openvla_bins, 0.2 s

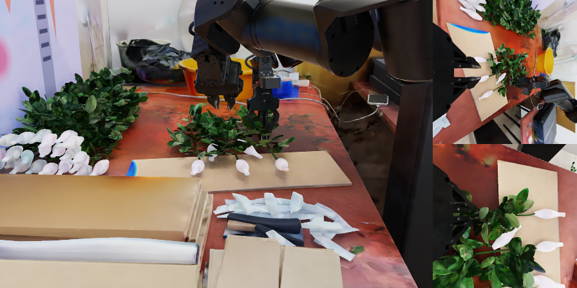R 135 -21 1279, 3 100 9, -100 4 -9, 7. L 15 -89 938, 12 43 90, 99 6 -16, 20. Camera 452, 0 -94 -34

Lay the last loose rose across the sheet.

129 129 128 128 128 128 10 128 128 128 128 128 128 50
